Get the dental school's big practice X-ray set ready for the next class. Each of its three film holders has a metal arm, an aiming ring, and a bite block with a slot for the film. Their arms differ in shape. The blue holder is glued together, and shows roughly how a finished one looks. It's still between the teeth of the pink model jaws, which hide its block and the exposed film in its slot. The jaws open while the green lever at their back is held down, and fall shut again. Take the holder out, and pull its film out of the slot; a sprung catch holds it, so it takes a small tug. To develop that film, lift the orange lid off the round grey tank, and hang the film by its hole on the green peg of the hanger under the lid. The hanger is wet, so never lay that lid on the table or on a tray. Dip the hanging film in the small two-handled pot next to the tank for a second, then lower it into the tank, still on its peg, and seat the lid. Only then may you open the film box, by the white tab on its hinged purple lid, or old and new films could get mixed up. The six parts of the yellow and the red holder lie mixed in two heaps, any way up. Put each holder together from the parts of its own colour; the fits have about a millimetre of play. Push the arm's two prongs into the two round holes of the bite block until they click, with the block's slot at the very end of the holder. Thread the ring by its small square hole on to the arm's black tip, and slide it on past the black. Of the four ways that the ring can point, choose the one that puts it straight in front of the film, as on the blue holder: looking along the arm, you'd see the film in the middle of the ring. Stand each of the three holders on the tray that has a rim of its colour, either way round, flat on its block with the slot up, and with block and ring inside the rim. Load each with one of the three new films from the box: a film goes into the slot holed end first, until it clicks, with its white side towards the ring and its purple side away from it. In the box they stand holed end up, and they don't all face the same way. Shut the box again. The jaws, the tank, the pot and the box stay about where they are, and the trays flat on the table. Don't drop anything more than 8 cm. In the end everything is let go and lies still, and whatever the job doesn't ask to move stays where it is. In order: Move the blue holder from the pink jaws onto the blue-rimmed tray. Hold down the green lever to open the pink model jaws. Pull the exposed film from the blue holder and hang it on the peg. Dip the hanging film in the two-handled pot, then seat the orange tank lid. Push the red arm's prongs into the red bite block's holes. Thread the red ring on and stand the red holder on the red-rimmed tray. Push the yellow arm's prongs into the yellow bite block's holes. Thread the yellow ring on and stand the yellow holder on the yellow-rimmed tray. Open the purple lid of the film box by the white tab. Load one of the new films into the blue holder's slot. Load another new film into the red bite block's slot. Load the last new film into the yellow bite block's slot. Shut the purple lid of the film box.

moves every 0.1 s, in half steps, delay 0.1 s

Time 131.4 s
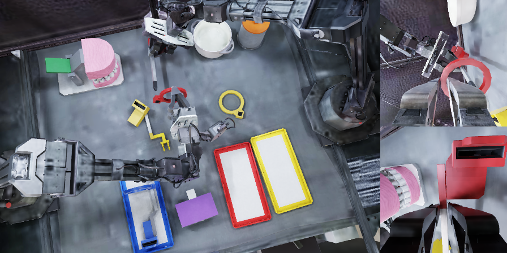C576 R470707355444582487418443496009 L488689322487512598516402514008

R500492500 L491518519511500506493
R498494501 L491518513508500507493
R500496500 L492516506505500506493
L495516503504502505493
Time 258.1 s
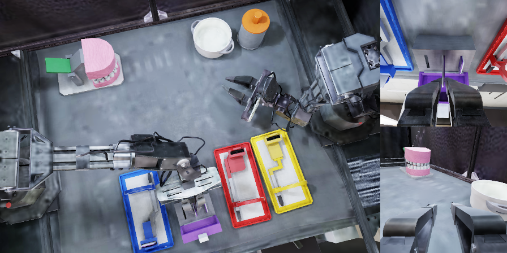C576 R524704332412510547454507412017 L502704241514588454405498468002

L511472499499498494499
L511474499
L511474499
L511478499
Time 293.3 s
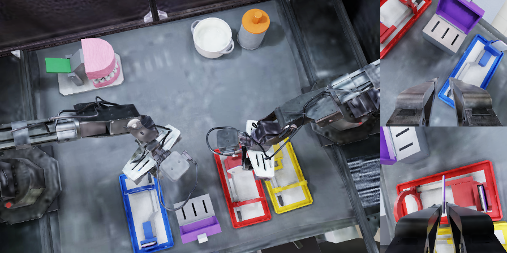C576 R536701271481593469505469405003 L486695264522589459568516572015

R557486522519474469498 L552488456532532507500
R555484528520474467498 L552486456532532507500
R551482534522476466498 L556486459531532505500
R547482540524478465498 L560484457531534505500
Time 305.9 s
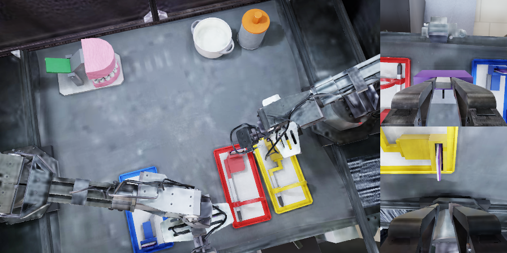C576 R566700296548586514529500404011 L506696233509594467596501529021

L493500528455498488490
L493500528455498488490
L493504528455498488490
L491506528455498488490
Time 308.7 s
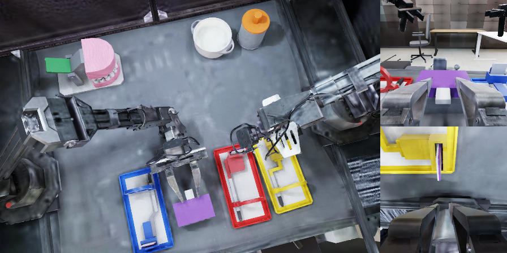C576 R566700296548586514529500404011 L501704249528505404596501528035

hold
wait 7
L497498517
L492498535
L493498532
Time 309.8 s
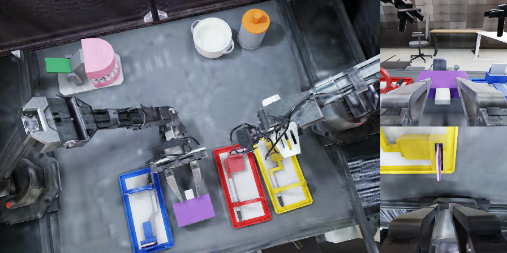C576 R566700296548586514529500404011 L500704250527504404596500527035

L492488535
L490476531
L493460523
L497446517
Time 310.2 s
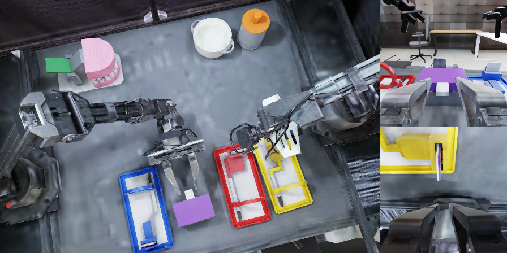C576 R566700296548586514529500404011 L499701255528504404596502528035

L499458507
L500476504
L500490504
L500492504
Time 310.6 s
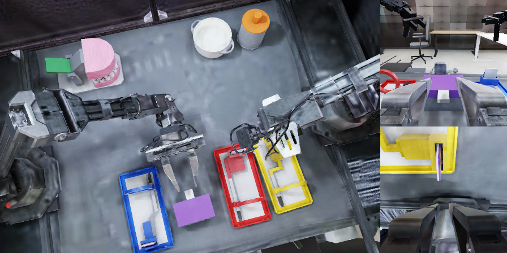C576 R566700296548586514529500404011 L499697256528504404596501528035

L500492504
L500492504
L499494503
L499496503
hold
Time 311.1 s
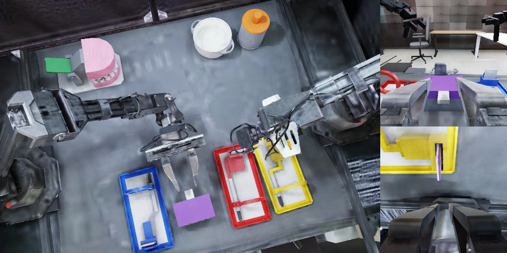C576 R566700296548586514529500404011 L499696256528504404596501528035

hold
hold
hold
hold
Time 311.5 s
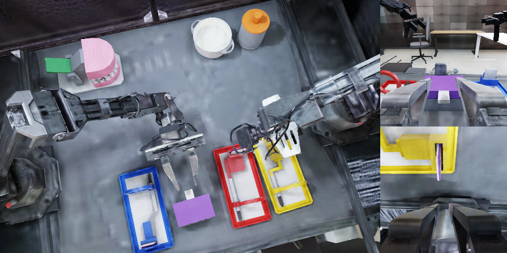C576 R566700296548586514529500404011 L499696256528504404596501528035

hold
hold
hold
hold
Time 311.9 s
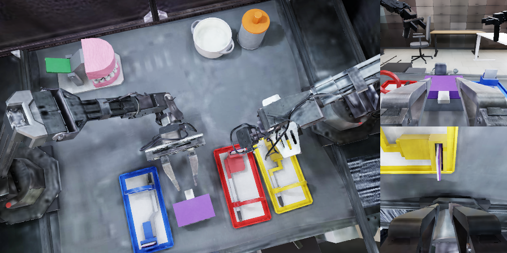C576 R566700296548586514529500404011 L499696256528504404596501528035

hold
hold
hold
hold
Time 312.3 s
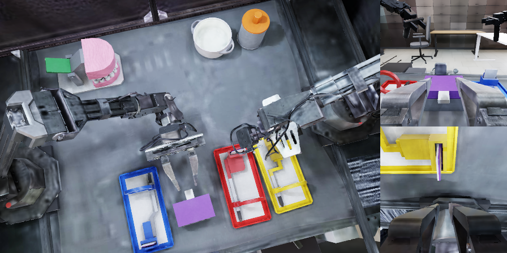C576 R566700296548586514529500404011 L499696256528504404596501528035

done
